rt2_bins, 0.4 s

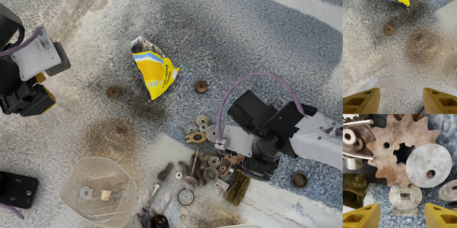R 170 -172 30, 0 -1 -100, 99 -15 0, 42. L 173 263 235, 26 -31 -91, -77 -64 0, 42. Camera -50 -17 842, 34 7 -94, 19 -98 0

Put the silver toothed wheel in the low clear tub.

0 128 128 121 128 128 128 141 128 128 128 128 128 128 141
